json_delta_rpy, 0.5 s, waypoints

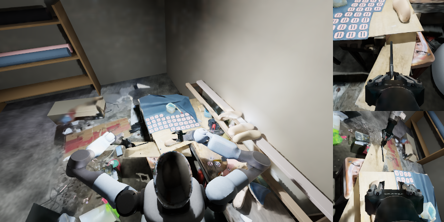R 483 -37 219, 43 62 -65, 79 8 60, 41. L 519 318 30, 16 -55 -82, -97 -25 -2, 10. Camera -120 16 1200, 68 -2 -74, -5 -100 -3

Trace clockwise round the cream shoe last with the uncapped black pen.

{"right": {"position": {"x": -0.4, "y": 0.9, "z": 0.4}, "rotation": {"roll": 0.0, "pitch": 0.1, "yaw": 0.1}, "grip": 0.40}, "left": {"position": {"x": -2.6, "y": 31.7, "z": -86.5}, "rotation": {"roll": 0.7, "pitch": 1.4, "yaw": 0.6}, "grip": 0.00}}
